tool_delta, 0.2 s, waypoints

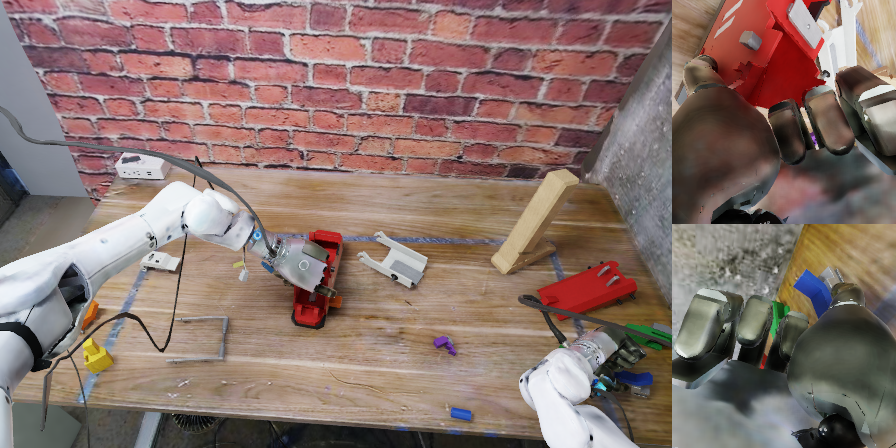R 572 830 365, 77 58 -25, -38 11 -92, 46, tips -4 -133 248, -2 -188 249, 12 -136 156, 36 -137 150, 50 -146 133. L -57 800 560, 10 87 48, 98 -1 -19, 73, tips -49 131 231, -50 220 227, -16 150 130, 6 152 125, 21 163 111. Camera 880, 0 74 68, 100 0 0

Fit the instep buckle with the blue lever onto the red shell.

R499501501500500500503t500499500r500500500 L500500500500500500457t500500500i500500500m500500500r500500500
